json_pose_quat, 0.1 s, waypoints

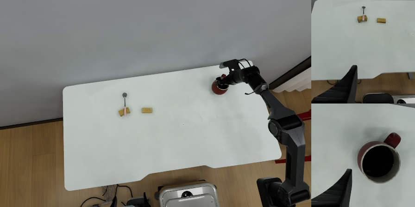R 553 -236 140, 26 5 -97, 13 -99 -1, 100. L 86 309 329, 73 -5 -68, -3 -100 4, 100. Camera 194 213 1159, 27 -6 -96, -15 -99 2
{"right": {"position": [0.553, -0.236, 0.140], "rotation": [0.014, -0.989, -0.065, -0.131], "gripper": 0.100}, "left": {"position": [0.086, 0.309, 0.329], "rotation": [0.024, 0.916, -0.008, 0.401], "gripper": 0.100}}

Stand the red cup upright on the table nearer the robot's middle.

{"right": {"position": [0.560, -0.235, 0.136], "rotation": [0.012, -0.989, -0.065, -0.131]}}
